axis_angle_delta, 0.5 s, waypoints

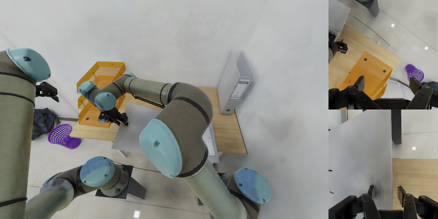R 298 320 113, -1 -25 -97, 3 97 -25, 49. L 212 553 393, 22 14 -97, -50 86 1, 88. Camera -102 -11 771, 63 9 -77, 9 -100 -5

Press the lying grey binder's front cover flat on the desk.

right position: 0.0 0.8 -2.3; rotation: 1.00 -0.06 -0.01 5.1; gripper: 4.9
left position: 0.0 0.0 0.0; rotation: -0.43 0.13 -0.89 0.1
